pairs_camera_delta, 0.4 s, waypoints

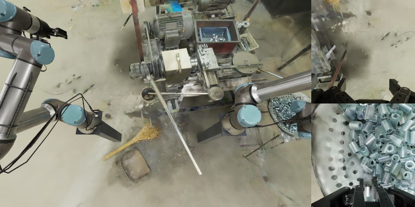R 980 147 1145, 3 39 92, 99 -16 4, 20. L -521 -357 824, 2 -13 99, -100 -3 2, 88. Camera 1846, -2 -34 -94

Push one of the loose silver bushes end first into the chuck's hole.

R: position x=-1 y=+0 z=+0 rotation rx=+0.0 ry=-0.1 rz=+0.0 grip=-19
